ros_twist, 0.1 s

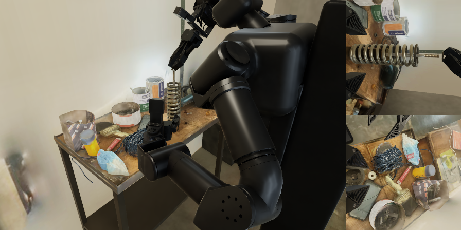R 363 -45 332, 27 55 -79, 90 -43 1, 27. L 278 99 176, 50 -85 -17, -86 -50 0, 60. Camera -261 720 648, 55 -67 -49, -77 -63 0

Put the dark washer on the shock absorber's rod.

right_twist: {linear: {x: 0.000, y: 0.000, z: 0.000}, angular: {x: 0.00, y: 0.00, z: 0.00}}
right_gripper: {position: 0.000}
left_twist: {linear: {x: 0.000, y: 0.000, z: 0.000}, angular: {x: 0.00, y: 0.00, z: 0.00}}
left_gripper: {position: 0.062}
